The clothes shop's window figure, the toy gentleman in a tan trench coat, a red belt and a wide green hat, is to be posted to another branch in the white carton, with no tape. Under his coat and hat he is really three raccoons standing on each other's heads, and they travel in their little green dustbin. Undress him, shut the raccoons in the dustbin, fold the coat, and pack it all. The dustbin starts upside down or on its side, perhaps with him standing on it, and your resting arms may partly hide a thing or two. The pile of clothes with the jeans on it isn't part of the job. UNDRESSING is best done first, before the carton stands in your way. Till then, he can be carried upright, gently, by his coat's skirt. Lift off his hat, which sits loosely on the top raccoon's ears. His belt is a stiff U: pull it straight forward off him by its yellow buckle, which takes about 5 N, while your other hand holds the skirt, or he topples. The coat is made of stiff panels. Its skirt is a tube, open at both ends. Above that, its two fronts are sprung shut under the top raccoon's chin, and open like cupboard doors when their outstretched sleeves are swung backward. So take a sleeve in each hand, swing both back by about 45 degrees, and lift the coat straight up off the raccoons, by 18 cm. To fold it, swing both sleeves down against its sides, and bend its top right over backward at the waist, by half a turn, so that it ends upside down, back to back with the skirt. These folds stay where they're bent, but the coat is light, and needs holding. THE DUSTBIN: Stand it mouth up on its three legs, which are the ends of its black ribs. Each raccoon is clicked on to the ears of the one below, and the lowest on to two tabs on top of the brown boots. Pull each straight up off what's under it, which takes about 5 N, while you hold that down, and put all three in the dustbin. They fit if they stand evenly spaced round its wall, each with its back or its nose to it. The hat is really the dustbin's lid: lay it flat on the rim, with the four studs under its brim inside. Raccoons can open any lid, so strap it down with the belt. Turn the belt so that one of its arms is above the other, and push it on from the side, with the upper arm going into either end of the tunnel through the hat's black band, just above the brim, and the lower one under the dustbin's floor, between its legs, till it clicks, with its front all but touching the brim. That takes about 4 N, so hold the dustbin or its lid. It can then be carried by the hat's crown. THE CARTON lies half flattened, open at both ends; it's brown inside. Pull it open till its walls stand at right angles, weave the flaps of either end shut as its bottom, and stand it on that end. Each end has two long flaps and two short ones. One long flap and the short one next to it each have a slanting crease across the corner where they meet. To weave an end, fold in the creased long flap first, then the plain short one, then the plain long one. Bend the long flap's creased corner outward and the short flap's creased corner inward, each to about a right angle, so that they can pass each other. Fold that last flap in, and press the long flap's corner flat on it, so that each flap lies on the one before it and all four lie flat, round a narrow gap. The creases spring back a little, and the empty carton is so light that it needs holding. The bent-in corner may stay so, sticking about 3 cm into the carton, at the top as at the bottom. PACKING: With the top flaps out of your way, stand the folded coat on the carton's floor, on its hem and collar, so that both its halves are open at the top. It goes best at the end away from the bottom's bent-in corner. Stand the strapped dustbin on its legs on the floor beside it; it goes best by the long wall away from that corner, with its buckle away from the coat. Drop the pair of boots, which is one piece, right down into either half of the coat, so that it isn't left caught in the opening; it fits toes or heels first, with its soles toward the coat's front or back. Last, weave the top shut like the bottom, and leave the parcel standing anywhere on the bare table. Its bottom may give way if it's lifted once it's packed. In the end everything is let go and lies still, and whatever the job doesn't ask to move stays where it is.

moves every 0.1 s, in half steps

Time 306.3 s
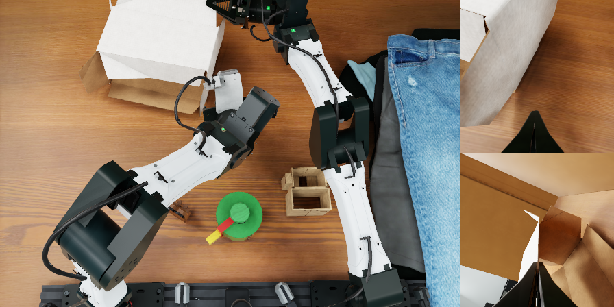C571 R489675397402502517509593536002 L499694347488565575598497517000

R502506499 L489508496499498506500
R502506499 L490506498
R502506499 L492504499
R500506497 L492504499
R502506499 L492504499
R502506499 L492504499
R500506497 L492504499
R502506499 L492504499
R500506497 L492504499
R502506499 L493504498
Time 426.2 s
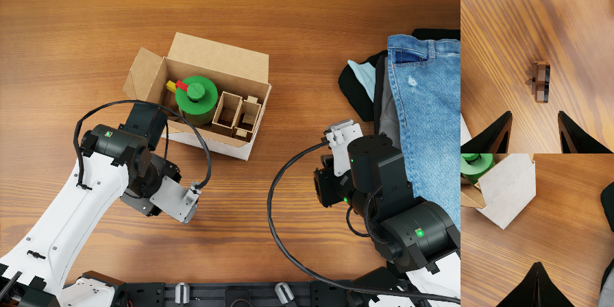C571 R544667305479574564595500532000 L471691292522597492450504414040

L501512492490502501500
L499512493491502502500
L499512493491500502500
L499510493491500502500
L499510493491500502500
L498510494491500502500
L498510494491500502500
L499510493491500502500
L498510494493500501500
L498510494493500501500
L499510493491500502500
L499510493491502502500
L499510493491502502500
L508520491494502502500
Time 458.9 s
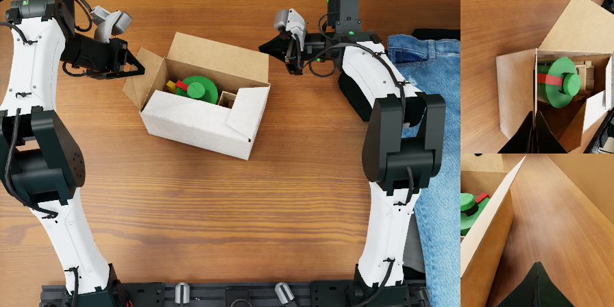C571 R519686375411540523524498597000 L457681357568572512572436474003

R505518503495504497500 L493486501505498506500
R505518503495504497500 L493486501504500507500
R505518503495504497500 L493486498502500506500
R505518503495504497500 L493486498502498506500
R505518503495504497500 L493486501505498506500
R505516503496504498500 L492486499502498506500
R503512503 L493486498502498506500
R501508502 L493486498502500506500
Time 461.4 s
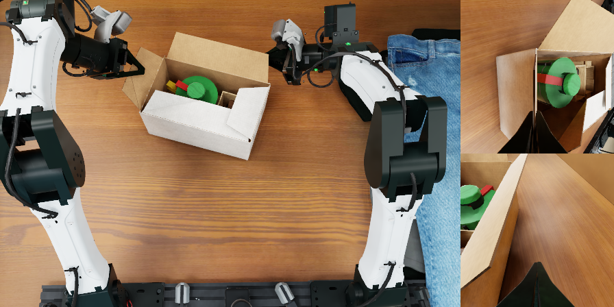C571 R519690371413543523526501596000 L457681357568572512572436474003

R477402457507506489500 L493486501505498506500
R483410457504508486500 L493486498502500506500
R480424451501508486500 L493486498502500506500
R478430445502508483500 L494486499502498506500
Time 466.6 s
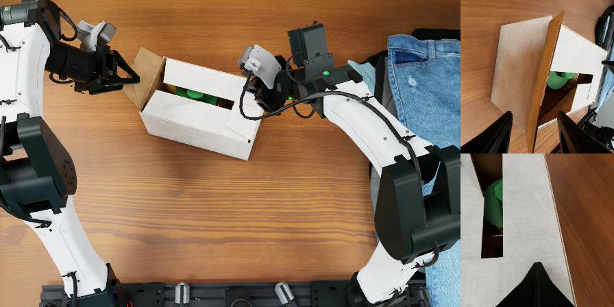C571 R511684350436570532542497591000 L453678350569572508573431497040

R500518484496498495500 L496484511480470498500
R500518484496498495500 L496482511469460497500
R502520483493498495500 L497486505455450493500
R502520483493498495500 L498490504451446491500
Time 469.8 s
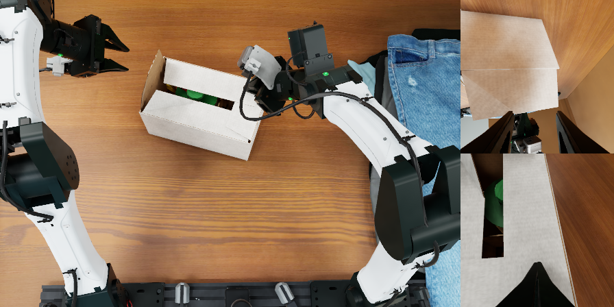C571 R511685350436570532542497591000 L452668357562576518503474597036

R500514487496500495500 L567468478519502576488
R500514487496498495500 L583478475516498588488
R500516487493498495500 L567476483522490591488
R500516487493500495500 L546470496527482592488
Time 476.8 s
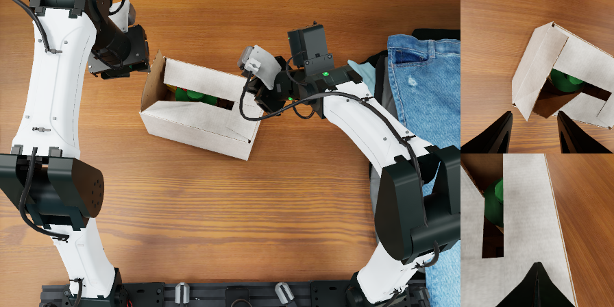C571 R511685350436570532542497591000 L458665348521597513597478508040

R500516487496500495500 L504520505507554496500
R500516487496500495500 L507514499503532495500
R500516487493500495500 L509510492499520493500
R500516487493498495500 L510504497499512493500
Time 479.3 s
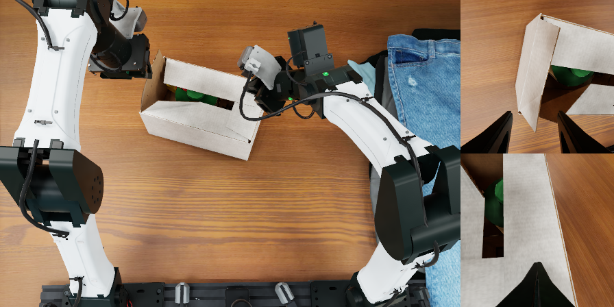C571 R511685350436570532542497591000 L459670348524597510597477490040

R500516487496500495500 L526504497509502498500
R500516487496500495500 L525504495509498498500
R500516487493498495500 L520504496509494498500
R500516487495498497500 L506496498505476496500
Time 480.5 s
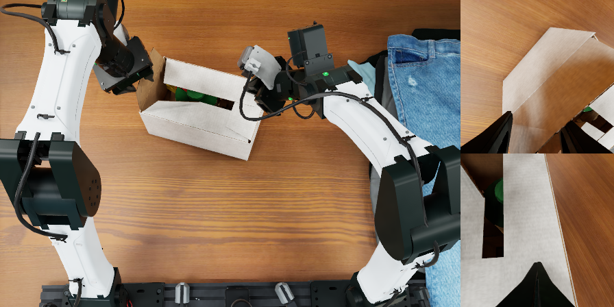C571 R511685350436570532542497591000 L458678349525596509586473544040

R500516487495498497500 L496496495496482498500
R500516487493498495500 L498496494499490498500
R500516487496500495500 L498496494499494498500
R500516487496500495500 L496494495
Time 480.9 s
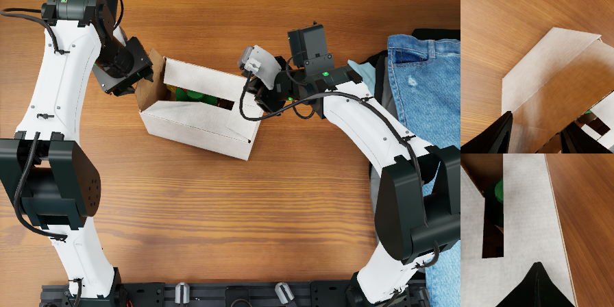C571 R511685350436570532542497591000 L458679348525596509584474547040

R500516487493498495500 L496492498
R500516487495498497500 L497492497
R500516487496500495500 L497492497
R500516487496500495500 L497492497
R500516487493500495500 L497492497
R500516487493498495500 L496492498
R500516487495498497500 L496492498
R500516487496498495500 L497492497
R500516487496500495500 L497492497
R500516487495500497500 L497492497
R500516487493500495500 L499490498500486500500
R500516487493500495500 L500490497497478500500
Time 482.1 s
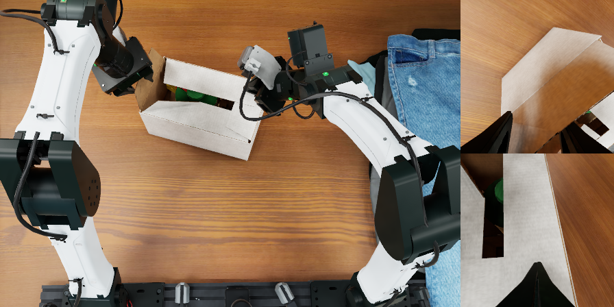C571 R511685350436570532542497591000 L458679348526596509584474548040

R500516487496498495500 L506486498495464497500
R500516487496500495500 L510484497493452495500
R500516487495500497500 L516480497489442493500
R500516487493500495500 L520476496489436493500
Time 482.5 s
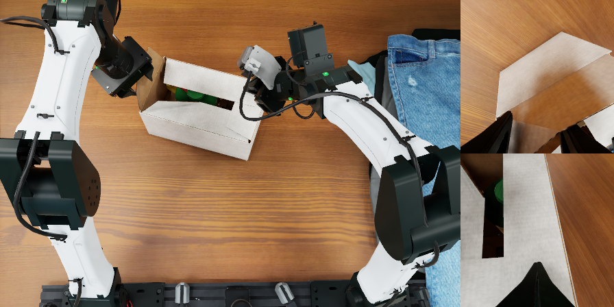C571 R510685350436570532542497591000 L457680348524597508570477568040

R500516487493498495500 L521472506491432492500
R500516487496500495500 L524468514493430488500
R500516487496500495500 L532466520495436488500
R500516487495500497500 L539466525497442487500
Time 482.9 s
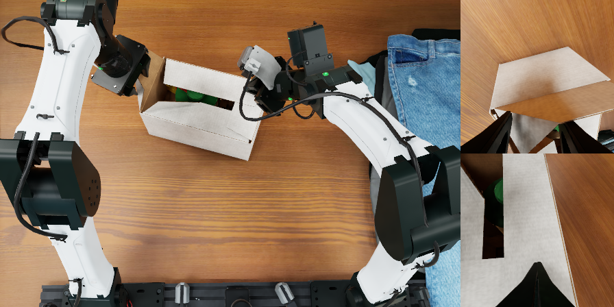C571 R510685350436570532542497591000 L457678349522597510544481588041

R500516487495500497500 L542474528498450488500
R500516487495498497500 L542488528495454491500
R500516487495498497500 L537496526495462494500
R500516487495500497500 L533498524496468495500
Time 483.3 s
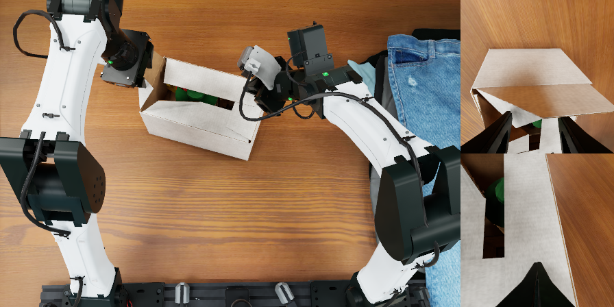C571 R510685349436570532542497591000 L460676351523597512525482595041

R501516489495500497500 L529500520499478496500
R501516489495500497500 L524500516500486497500
R500516487495498497500 L512510508497492497500
R501516489495500497500 L503520500495496494500
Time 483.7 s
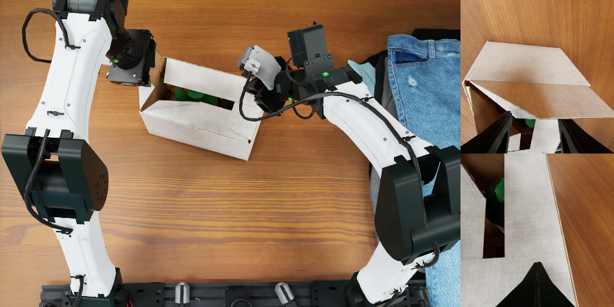C571 R510685349436570532542497591000 L462677352523597512516484597041

R501516489495500497500 L502506506499498496500
R500516487495500497500 L506490510505500496500
R501516489495500497500 L500462513510500497500
R501516489495500497500 L496436511516498497500
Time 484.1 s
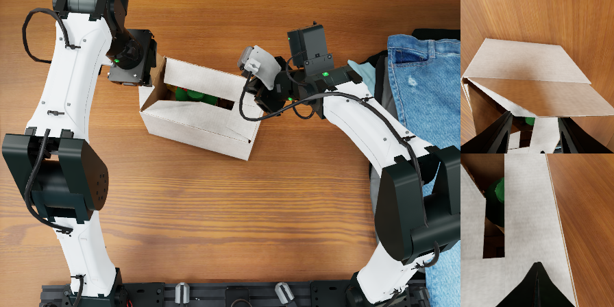C571 R510685349436570532542497591000 L462676353525596513516483597041

R500516487495498497500 L491424508516498497500
R500516487495498497500 L487422500513500497500
R501516489495500497500 L484422506516502497500
R501516489495500497500 L482430513519506495500
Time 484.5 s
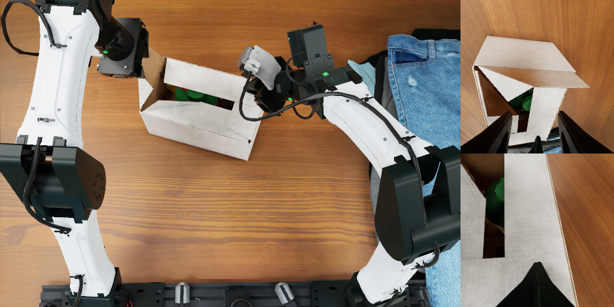C571 R510685349436570532542497591000 L460667352526595516514480597041

R500516487495498497500 L474448525527516488500
R501516489495500497500 L467462533534526482500
R501516489496500495500 L459480550538534474494
R500516487495500497500 L457494552536538468494
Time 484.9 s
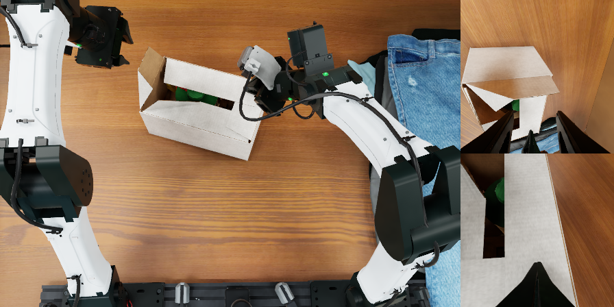C571 R510685349436570532542497591000 L452664358536589526519466592036

R500516487495500497500 L463508546530538464488
R500516487495498497500 L468526543525536464488
R501516489495500497500 L489552527516530469488
R501516489495500497500 L507566515512524474488
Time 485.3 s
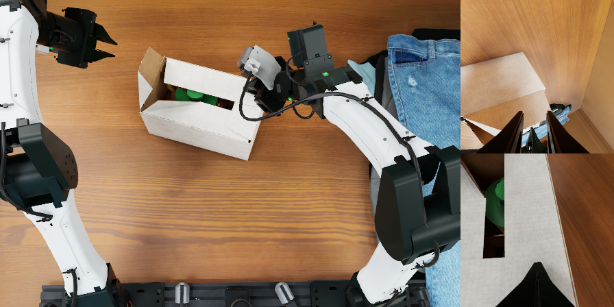C571 R510685349436570532542497591000 L444671364554580527523455587018

R500516487495498497500 L525544505511520483489
R500516487495498497500 L530520496508514488491
R501516489495500497500 L520508499506508492493
R501516489495500497500 L510512497501506494495
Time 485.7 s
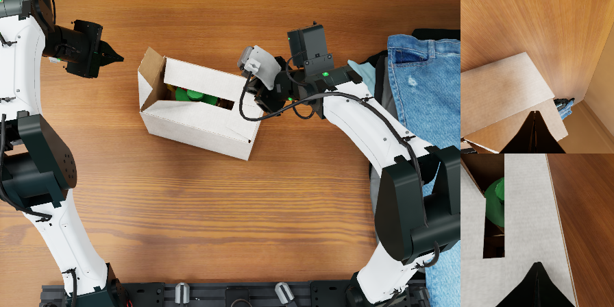C571 R510685349436570532542497591000 L446678363560576524524454585001

R501516489495500497500 L509502498
R501516489495500497500 L507498502
R500516487495500497500 L507500502
R501516489496500495500 L507500502
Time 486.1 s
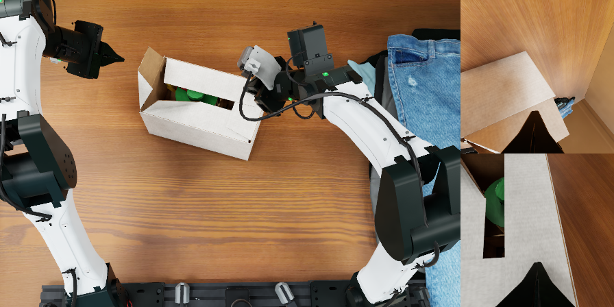C571 R510685349436570532542497591000 L446678363560576524525453585000

R501514489496498495500 L507500502
R501514489495498497500 L507500502
R500514487495498497500 L506500501
R501514489495498497500 L507500502
R501514489496500495500 L507500502
R501514489496500495500 L506500501
R501516489495498497500 L506500501
R500514487495498497500 L506500501
R499514490495498497500 L507500502
R501514489496500495500 L523488502503504500500
R501514489496500495500 L538476502507504502500
R501514489495498497500 L548480499505502503500
R501514489495498497500 L555484494502502506500
R501514489495498497500 L561474488501500507500
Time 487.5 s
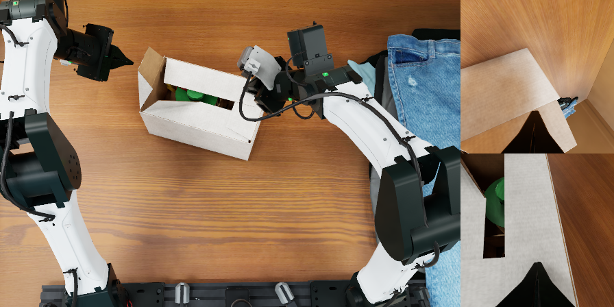C571 R510685349436570532542497591000 L450681363560576522526455585000

R501514489495498497500 L559464490502500506500
R501514489 L559456492501498504500
R499514490 L559454495498498504500
R501514489495498497500 L557464494491498505500
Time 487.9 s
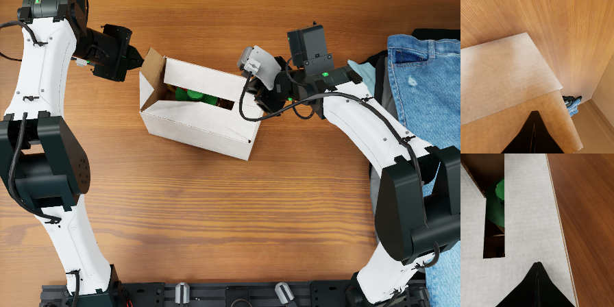C571 R510685349436570532542497591000 L460680361559579518527460587000

R501514489495500497500 L559470492488498507500
R501514489 L559486495484498508500
R501514489495498497500 L560506491478498511500
R501514489495498497500 L553528495474496516500
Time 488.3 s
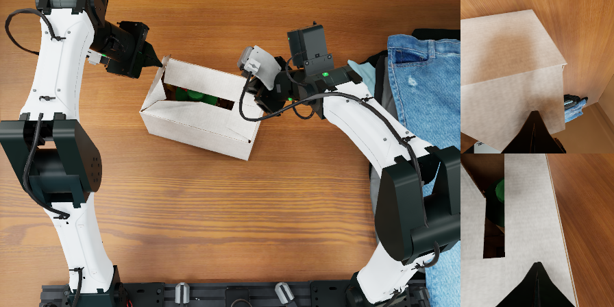C571 R510685349436570532542497591000 L467678358556582510529470591000

R501514489495498497500 L544540497474494522500
R501514489495500497500 L530542501480494522500
R501514489 L518542503485494523500
R501514489495498497500 L511532507493496516500
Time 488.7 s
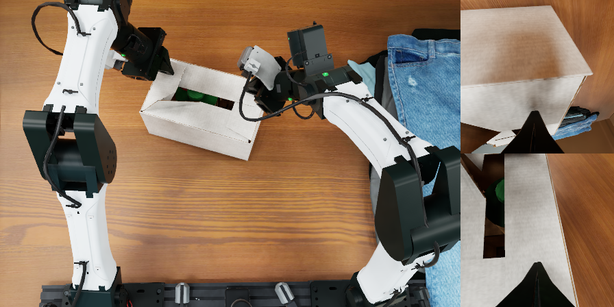C571 R510685349436570532542497591000 L472683357549587501529482594000

R501514489495498497500 L506526508497496513500
R499514490496498495500 L497524500494498505500
R501514489495500497500 L491528489488498502500
R501514489495500497500 L494508492498498507500
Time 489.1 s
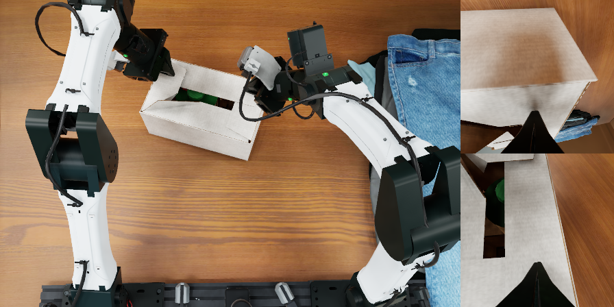C571 R510685349436570532542497591000 L472685357548588500528485595000

R501514489495498497500 L496486498507496512500
R501514489495498497500 L496450498518496519500
R501514489496500495500 L497416497529496522500
R499514490 L493392485540494523500
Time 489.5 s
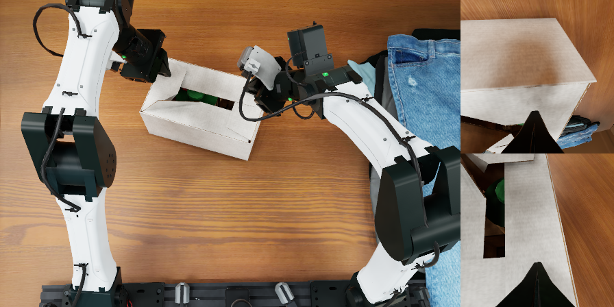C571 R510685349436570532542497591000 L470682357542591506527482594000

R501514489495498497500 L497380471546492521500
R501514489495498497500 L497394440545488522500
R499514490 L496414420542486522500
R499514490 L497442403536486522500
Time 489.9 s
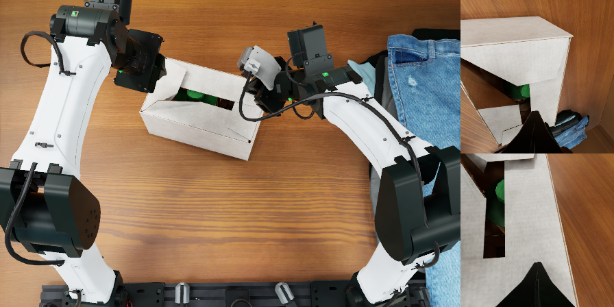C571 R510685349436570532542497591000 L470668347533590529527462588000

R499514490 L496458402535484520500
R499514490 L493484407533484517500
R501514489 L489502412528484515500
R501514489 L491528440520486512500
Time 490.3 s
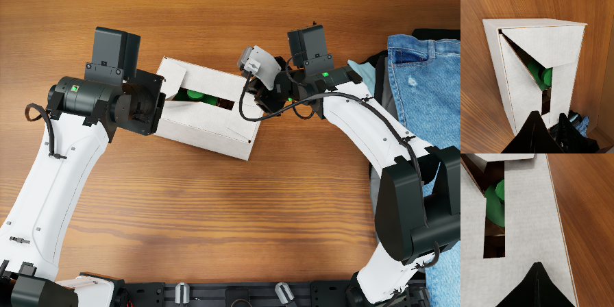C571 R510685349436570532542497591000 L470667333526586543526451583000

R499514490 L492544465516488510500
R501514489 L494552492506490508500
R501514489 L491554502499492508500
R499514490 L494528505500496503500
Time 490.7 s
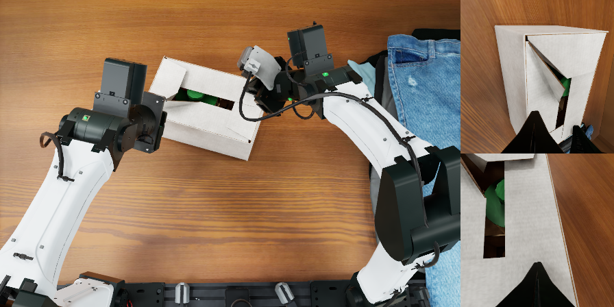C571 R510685349436570532542497591000 L468676329522585548524448582000

R499514490 L497520500496500501500
R501514489 L500508497
R501514489
R499514490
R499514490
R499514490
R499514490
R499514490
R499514490
R499514490
R501514489
R499514490
R499514490
R499514490
R501514489 L502484514504500499500
R501514489 L504468530509500498500
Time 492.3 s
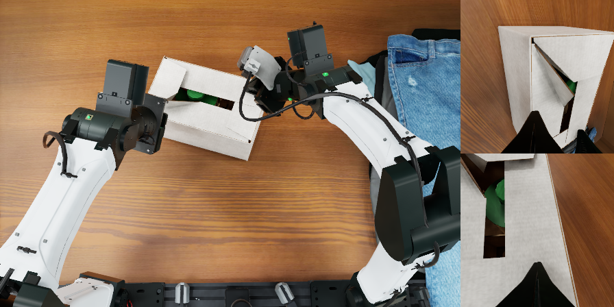C571 R510685349436570532542497591000 L468678330521586546524450583000

R499514490 L502470543507502499500
R499514490 L501472551506502501500
R499514490 L494482552500502500500
R499514490 L492486553497502500500
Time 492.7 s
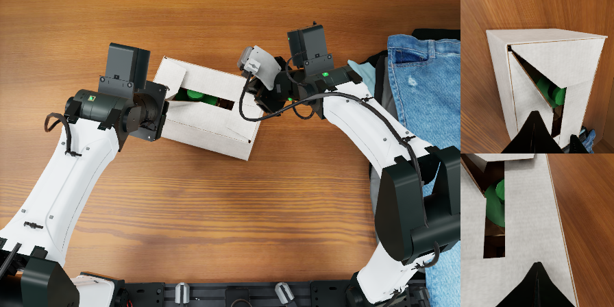C571 R510685349436570532542497591000 L468678336521587544525452584000

R499514490 L491482555495502497500
R501514489 L492480556493504498500
R501514489 L494488555489504496500
R499514490 L495496554489504496500
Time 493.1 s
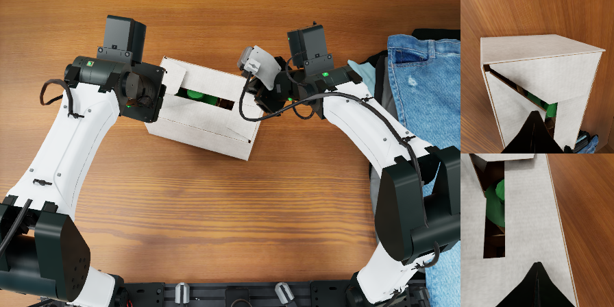C571 R510685349436570532542497591000 L467678342521591536526459587000

R499514490 L499508545487504497500
R499514490 L500516537487504497500
R499514490 L503520529489504496500
R501514489 L505522522492502496500
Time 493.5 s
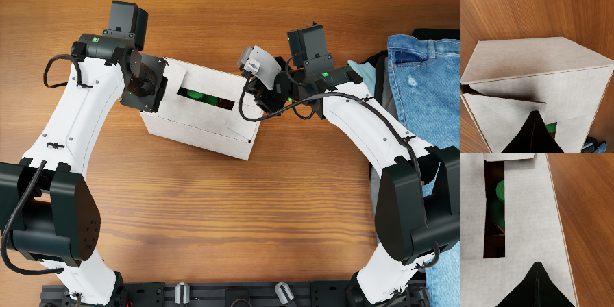C571 R510685349436570532542497591000 L467683346522594525528469591000

R501514489 L504514517
R499514490 L504510515497502497500
R499514490 L500516503496500498500
R499514490 L497528490492500499500
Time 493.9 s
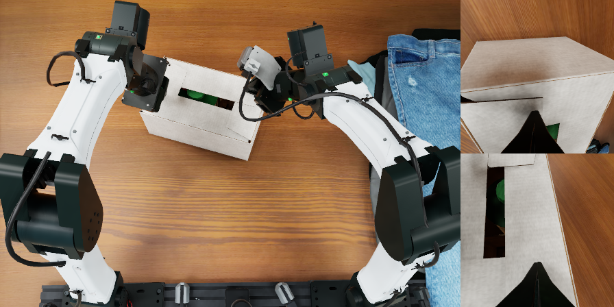C571 R510685349436570532542497591000 L467686347523595522528471592000

R501514489 L495528488490500501500
R501514489 L495526491492500499500
R501514489 L495514491494498499500
R499514490 L495502491497498500500
R499514490 L494484490502498499500
R501514489 L493464488506498498500
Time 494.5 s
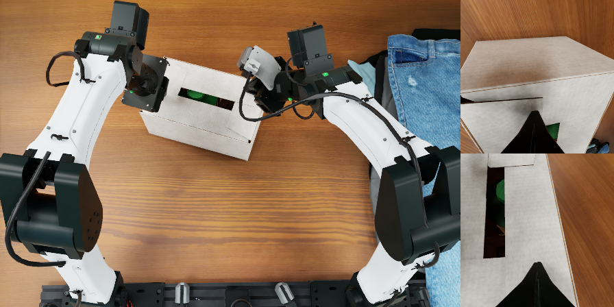C571 R510685349436570532542497591000 L467686346523595522528471592000

R499514490 L486438477513498497500
R499514490 L483412473520500493500
R499514490 L475388474534500490500
R501514489 L473380473541502487500
